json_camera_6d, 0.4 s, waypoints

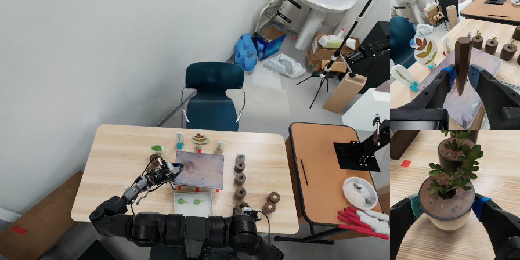R 242 406 1250, -11 -55 83, 99 -7 8, 58. L -66 175 1122, 80 -30 52, 50 80 -33, 17. Camera 1309, 2 -52 -85
{"right": {"position": [0.242, 0.406, 1.250], "rotation": [-0.017, -0.833, -0.552, 0.994, -0.073, 0.078], "gripper": 0.058}, "left": {"position": [-0.066, 0.175, 1.122], "rotation": [0.317, -0.523, -0.791, 0.504, 0.799, -0.326], "gripper": 0.017}}

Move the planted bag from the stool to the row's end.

{"right": {"position": [0.242, 0.404, 1.253], "rotation": [-0.017, -0.824, -0.566, 0.994, -0.074, 0.077], "gripper": 0.081}, "left": {"position": [-0.066, 0.175, 1.122], "rotation": [0.317, -0.522, -0.791, 0.504, 0.800, -0.326], "gripper": 0.000}}
